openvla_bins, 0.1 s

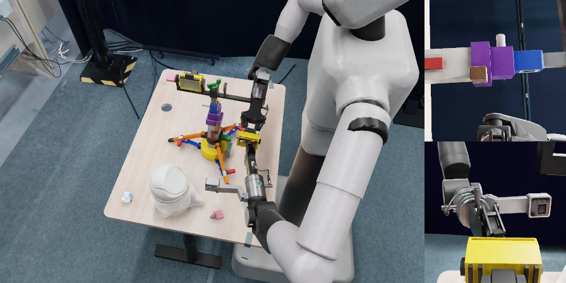R 131 -38 1156, -24 79 -57, -97 -21 12, 22. L 118 3 1128, -6 -80 59, 3 -59 -80, 8. Camera 1121, 0 -60 -80

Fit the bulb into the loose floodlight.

128 128 128 128 128 128 36 129 128 128 128 129 130 0
